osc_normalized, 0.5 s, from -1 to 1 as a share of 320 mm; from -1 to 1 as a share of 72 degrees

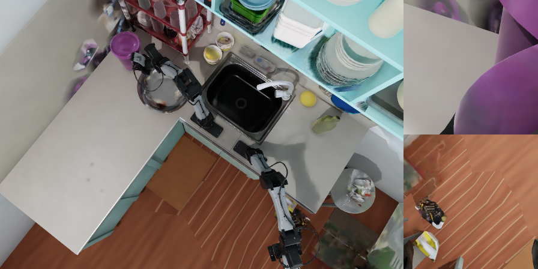R -344 -541 194, -32 -36 -88, -75 67 0, 98. L 7 666 120, -51 72 -48, 83 55 -6, 11. Camera -307 -30 1656, 14 10 -98, 58 -81 0

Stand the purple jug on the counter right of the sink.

[0.000, 0.000, 0.000, 0.000, 0.000, 0.000, -1.00, -0.001, -0.001, -0.003, -0.009, 0.002, -0.004, 1.00]
